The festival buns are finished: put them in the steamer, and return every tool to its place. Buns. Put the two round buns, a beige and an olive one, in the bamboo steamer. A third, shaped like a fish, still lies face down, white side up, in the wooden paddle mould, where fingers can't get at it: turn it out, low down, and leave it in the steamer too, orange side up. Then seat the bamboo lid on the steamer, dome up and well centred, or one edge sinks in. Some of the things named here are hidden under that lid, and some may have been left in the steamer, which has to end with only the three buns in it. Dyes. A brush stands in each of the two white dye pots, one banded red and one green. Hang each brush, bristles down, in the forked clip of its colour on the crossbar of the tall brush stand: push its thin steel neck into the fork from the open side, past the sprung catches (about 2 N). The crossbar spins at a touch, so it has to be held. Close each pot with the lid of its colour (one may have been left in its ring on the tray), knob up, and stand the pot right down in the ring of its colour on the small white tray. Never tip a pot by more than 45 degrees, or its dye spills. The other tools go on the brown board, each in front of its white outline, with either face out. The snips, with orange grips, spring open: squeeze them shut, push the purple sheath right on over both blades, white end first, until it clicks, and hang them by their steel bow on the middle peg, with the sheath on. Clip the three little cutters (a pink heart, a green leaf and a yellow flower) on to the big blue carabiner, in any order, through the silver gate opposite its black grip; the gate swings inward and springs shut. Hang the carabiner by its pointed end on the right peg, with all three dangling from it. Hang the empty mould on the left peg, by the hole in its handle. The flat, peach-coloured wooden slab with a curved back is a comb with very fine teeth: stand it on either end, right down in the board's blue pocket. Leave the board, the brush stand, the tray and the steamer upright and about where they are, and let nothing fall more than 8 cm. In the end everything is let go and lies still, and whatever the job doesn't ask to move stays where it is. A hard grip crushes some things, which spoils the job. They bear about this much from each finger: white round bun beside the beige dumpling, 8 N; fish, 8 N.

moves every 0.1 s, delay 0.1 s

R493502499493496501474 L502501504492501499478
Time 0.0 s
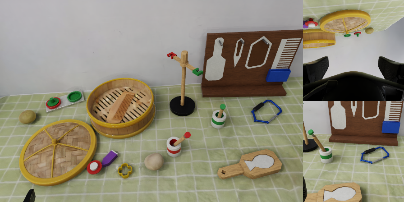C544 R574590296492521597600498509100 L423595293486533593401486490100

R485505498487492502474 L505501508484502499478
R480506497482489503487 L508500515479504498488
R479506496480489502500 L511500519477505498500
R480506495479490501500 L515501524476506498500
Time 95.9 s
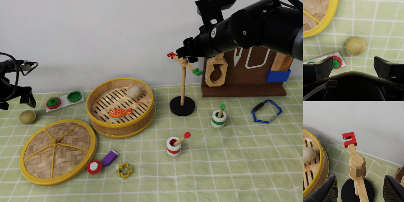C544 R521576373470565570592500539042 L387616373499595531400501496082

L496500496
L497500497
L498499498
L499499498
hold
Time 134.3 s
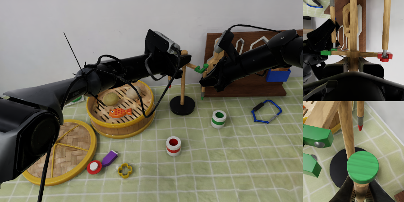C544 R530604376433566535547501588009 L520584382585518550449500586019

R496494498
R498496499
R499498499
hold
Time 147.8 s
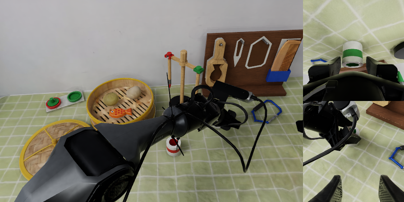C544 R572589323455558568584501555034 L544626362542571556420500560048

L499502500500500500485
L498502500500499501485
L498502500500499501485
L499502500500500501492
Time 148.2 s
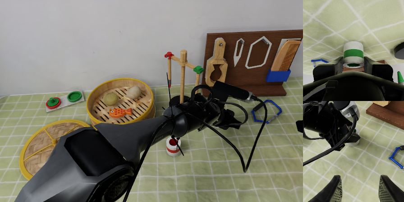C544 R572589323455558568584501555034 L544626362542571556420500560039

L499502499500500501492
L499501499500500501492
hold
hold
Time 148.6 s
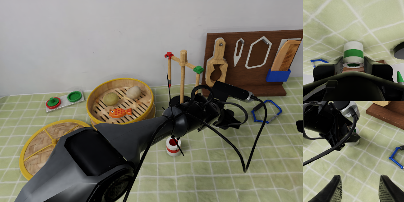C544 R572589323455558568584501555034 L544626362542571556420500560039

hold
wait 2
L495486499
L491471499
L474459497499498499490
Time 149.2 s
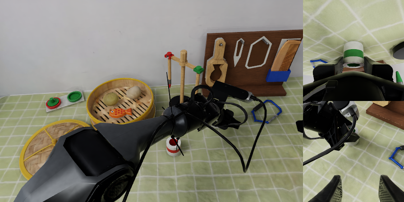C544 R572589323455558568584501555034 L543626361540573556420499560039

L459447498500496497490
L448441500501494495490
L445440501501493495490
L453449503502494495490
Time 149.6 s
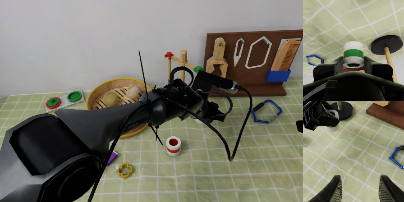C544 R572589323455558568584501555034 L528614359536576555417499555039

L459457504502496495490
L463465504501496496490
L474473503501497496490
L473475505501497496490
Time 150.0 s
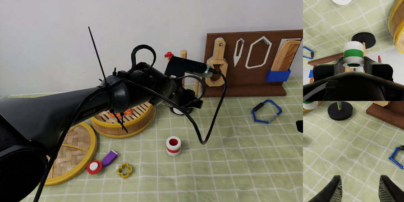C544 R572589323455558568584501555034 L513604360533576556414501551039

L469476507501496496490
L463476509501495497490
L472478509502496497490
L471480510502496497490
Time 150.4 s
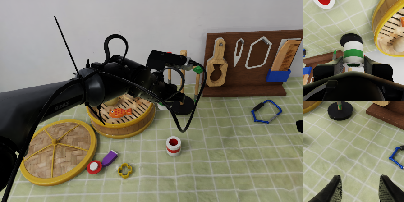C544 R572589323455558568584501555034 L502601361531577556411502546039

L468483512501495497490
L463484513500495497490
L471484512501496497490
L471485512501496497490
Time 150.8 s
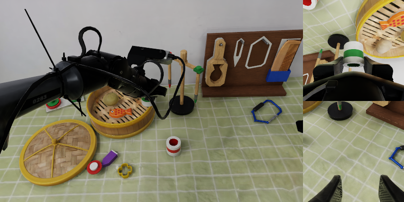C544 R572589323455558568584501555034 L490600364528578556409503541039

L468486513502495497490
L463486515501494497490
L470486513502495498490
L470486513502495498490
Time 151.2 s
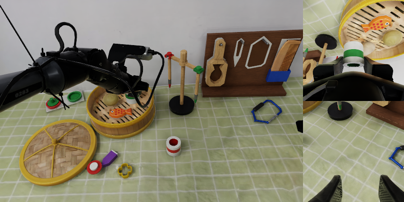C544 R572589323455558568584501555034 L479600367525580555407505535039

L468485515502495498490
L464484517502495498490
L471483516503496498490
L471485517503495498490
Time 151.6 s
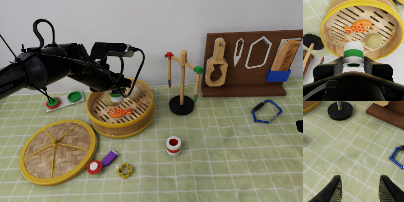C544 R572589323455558568584501555034 L467599370521581554405505530039

L469488518502495498490
L464490520501494498490
L471490517501495498490
L471493519502496498490
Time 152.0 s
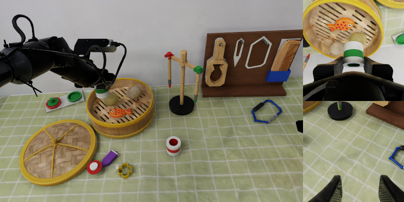C544 R572589323455558568584501555034 L456599374518582554403506524039

L470496521502496498490
L465498524501495498490
L472496521502496498490
L474499522502496499490
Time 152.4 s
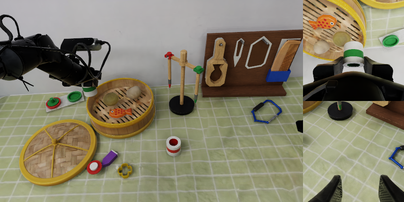C544 R572589323455558568584501555034 L445601379516583553402507518039

L474502525502496499490
L471505529501495499490
L476502523502496499490
L477504524502497499490
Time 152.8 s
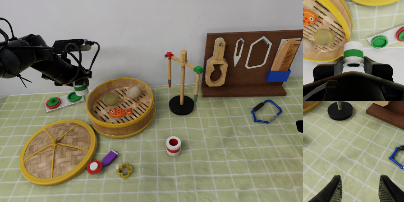C544 R572589323455558568584501555034 L436606385513585551401507513039

L477506527502497499490
L474509531502497499490
L479506525502497499490
L481505522502497499490
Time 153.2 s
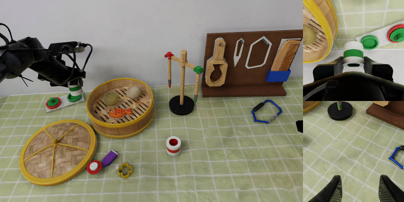C544 R572589323455558568584501555034 L428612392511586550401508510039

L484503521503498499490
L484501521503498500490
L485501519503498500490
L488498517503498500490
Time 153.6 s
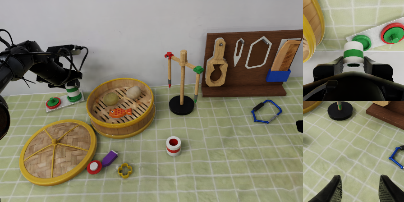C544 R572589323455558568584501555034 L423616396511587549401508508039

L491495513503498500490
L494495510503499500490
L496495508504499500490
L497496508504499500490
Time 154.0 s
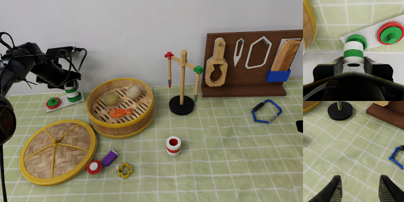C544 R572589323455558568584501555034 L421620399510587548401508506040

L498497508504500500490
L497499509505499500490
L497498509505499500490
L497494509505499500490
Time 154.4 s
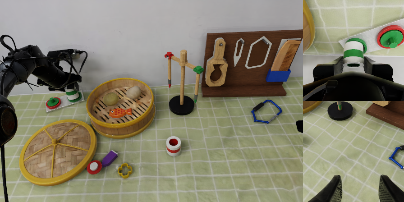C544 R572589323455558568584501555034 L420622399510588547401508506040

L498492509505500500490
L498490508505500500490
L498490508505500500490
L498489509505499500490
L498490509505499500490
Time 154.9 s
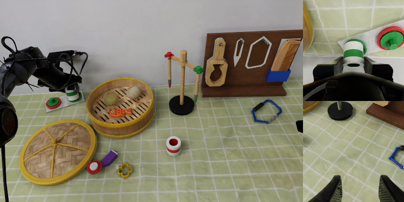C544 R572589323455558568584501555034 L420623399510588547400508506040

L498490508505499499490
L499491506504500500490
L500494504
L501495502
